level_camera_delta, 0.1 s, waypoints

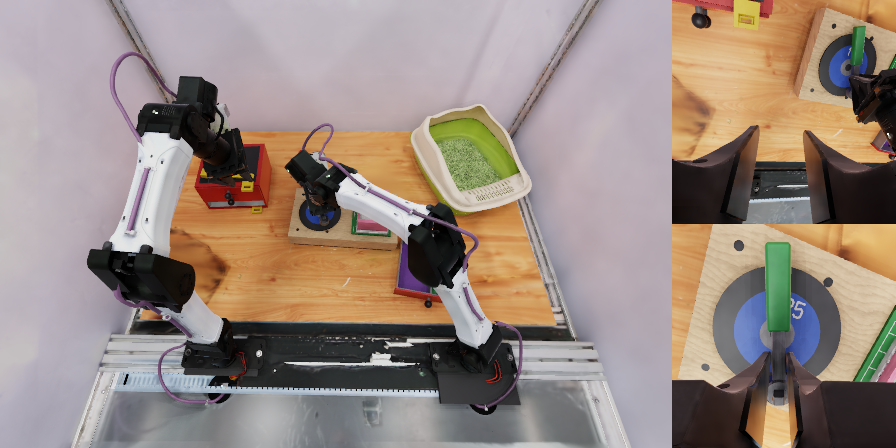R -56 752 492, -14 84 53, 96 -2 28, 12. L -235 582 466, 11 90 43, 97 -20 17, 39. Camera 854, -1 86 50, 100 2 0

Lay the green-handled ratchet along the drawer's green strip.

R596458446500517500488 L500500500500500499501
